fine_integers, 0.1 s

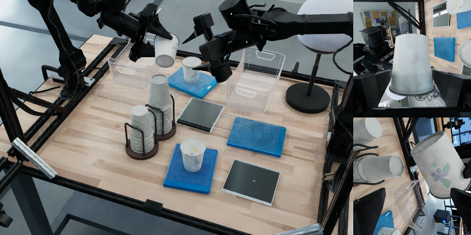R -65 -1 308, 1 86 -52, 27 49 83, 73. L -60 81 316, 0 -94 -35, 11 34 -93, 69. Camera -977 -293 917, 70 26 -66, 34 -94 0
-6502,-57,30817,-3629,-26020,-14730,7265,-5985,8073,31631,1436,25269,-17592,6895

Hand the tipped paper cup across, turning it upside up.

-5935,-132,30060,-7131,-24311,-13434,7349,-6018,8081,31749,6829,22197,-15428,6644
